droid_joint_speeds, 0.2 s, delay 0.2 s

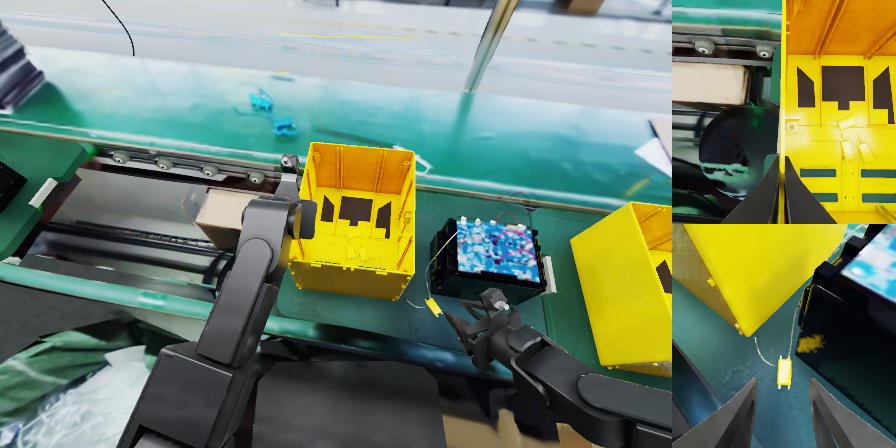R joints 1 53 71 -107 -41 -30 -1, 343 -198 92, 67 40 -63, 51 -86 0, 39. L joints 3 -2 -19 99 1 11 -69, 521 108 154, 54 -8 -84, -14 -99 0, 3. Torso joints 14. Base. Camera 217 27 667, 48 0 -88, -1 -100 -1

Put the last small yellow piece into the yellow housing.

[-0.03, -0.18, 0.01, 0.24, -0.01, 0.08, -0.03, 0.60, 0.00, 0.00, 0.00, 0.00, 0.00, 0.00, 0.00, 1.00, 0.000, 0.000, 0.000, 0.00]
